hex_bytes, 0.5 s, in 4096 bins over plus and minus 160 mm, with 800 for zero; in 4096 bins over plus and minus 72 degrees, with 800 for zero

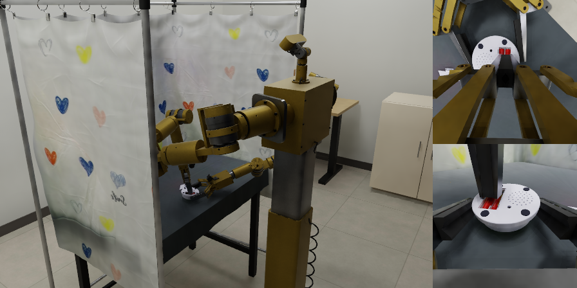R -136 857 1633, -91 32 -27, -29 0 96, 85. L -125 823 1618, 19 98 5, 7 4 -100, 0. Camera 875, 0 34 94, 100 0 0

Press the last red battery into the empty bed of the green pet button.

8097E680080D80780582F83C7F47C88D373381FFFF
